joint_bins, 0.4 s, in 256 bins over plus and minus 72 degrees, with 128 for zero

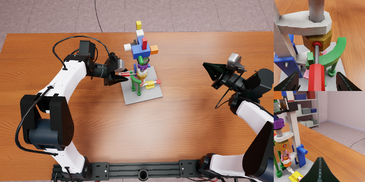R joints -24 92 41 47 -75 0, 382 -248 252, 64 77 -1, 77 -64 -5, 0. L joints -4 112 81 -44 59 72, 390 75 167, 7 -87 -49, -100 -8 0, 44. Camera 58 35 795, 37 -1 -93, -2 -100 1

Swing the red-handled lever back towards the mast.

128 128 129 128 128 128 0 128 128 128 128 128 128 124
